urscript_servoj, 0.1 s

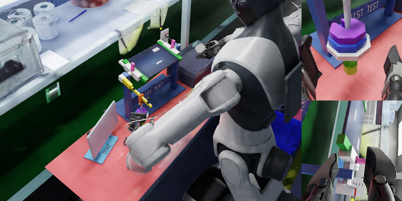R joints 7 5 -30 -131 -116 14 -20, 331 -137 318, 46 88 -15, 6 13 99, 34. L joints 43 -14 14 -95 40 -3 61, 331 264 163, 67 -74 -2, -74 -67 -2, 86. Camera -311 890 1140, 49 -52 -69, -73 -69 0
servoj([0.1270, 0.0798, -0.5163, -2.2896, -2.0186, 0.2425, -0.3417]) # right
rq_move(184) # right
servoj([0.7568, -0.2426, 0.2384, -1.6533, 0.7020, -0.0541, 1.0716]) # left
rq_move(73) # left

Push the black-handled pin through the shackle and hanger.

servoj([0.1277, 0.0809, -0.5163, -2.2902, -2.0179, 0.2425, -0.3426]) # right
servoj([0.7592, -0.2328, 0.2408, -1.6526, 0.7062, -0.0597, 1.0819]) # left
rq_move(72) # left
